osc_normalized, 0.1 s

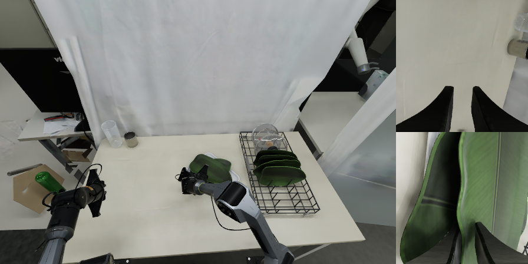R 405 -76 43, 58 -38 -72, 61 -39 69, 14. L 243 346 237, 57 11 -82, 80 14 58, 19. Camera -98 -7 913, 70 -3 -72, -2 -100 3

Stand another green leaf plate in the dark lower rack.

[0.002, 0.001, -0.005, 0.000, 0.000, 0.000, 1.00, 0.000, 0.000, 0.000, 0.000, 0.000, 0.000, 0.62]
